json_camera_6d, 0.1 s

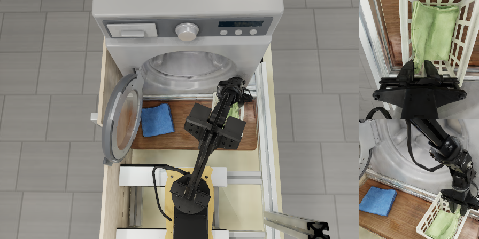R 174 -51 934, 18 24 95, -98 -3 19, 15. Camera 965, -4 -24 -97
{"arm": {"position": [0.174, -0.051, 0.934], "rotation": [-0.076, 0.971, -0.227, -0.981, -0.032, 0.193], "gripper": 0.015}}

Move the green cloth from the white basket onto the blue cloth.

{"arm": {"position": [0.166, -0.056, 0.903], "rotation": [-0.101, 0.966, -0.238, -0.991, -0.077, 0.106], "gripper": 0.000}}
